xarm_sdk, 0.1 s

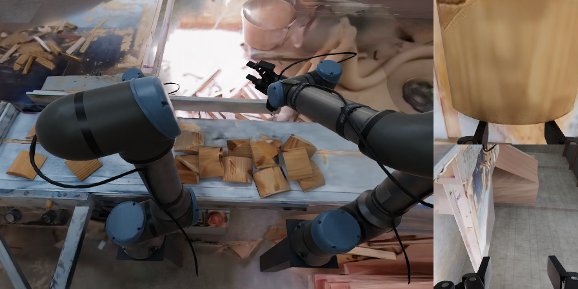R 560 -61 364, 58 81 -4, -5 8 100, 63. L 444 269 121, 0 -21 -98, 100 0 0, 60. Camera -158 44 1037, 50 1 -86, 4 -100 1
right.set_servo_cartesian([560.0, -60.5, 363.6, 92.1, 4.8, 144.7])
right.set_gripper_position(607)
left.set_servo_cartesian([444.5, 269.4, 120.6, -180.0, 12.0, 90.1])
left.set_gripper_position(580)

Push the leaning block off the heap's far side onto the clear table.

right.set_servo_cartesian([559.9, -60.6, 363.6, 92.1, 4.8, 144.7])
right.set_gripper_position(605)
left.set_servo_cartesian([444.5, 286.4, 119.5, -179.9, 12.0, 90.1])
